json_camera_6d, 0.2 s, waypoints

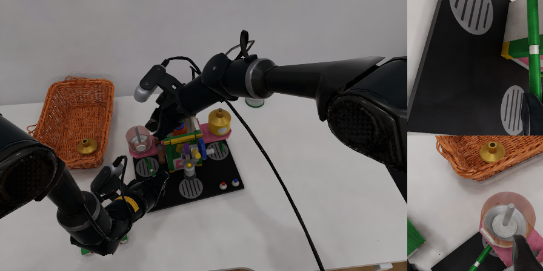R -109 -28 637, -65 31 69, 31 -72 62, 17. L -107 116 687, 26 -18 95, 64 -70 -31, 8. Camera 695, 0 -60 -80
{"right": {"position": [-0.109, -0.028, 0.637], "rotation": [-0.691, -0.617, -0.377, 0.308, -0.723, 0.619], "gripper": 0.017}, "left": {"position": [-0.107, 0.116, 0.687], "rotation": [-0.719, -0.692, 0.066, 0.644, -0.698, -0.313], "gripper": 0.008}}

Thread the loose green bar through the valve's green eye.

{"right": {"position": [-0.127, -0.028, 0.637], "rotation": [-0.702, -0.535, -0.470, 0.204, -0.783, 0.587], "gripper": 0.016}, "left": {"position": [-0.108, 0.113, 0.691], "rotation": [-0.735, -0.676, 0.052, 0.629, -0.709, -0.318], "gripper": 0.000}}
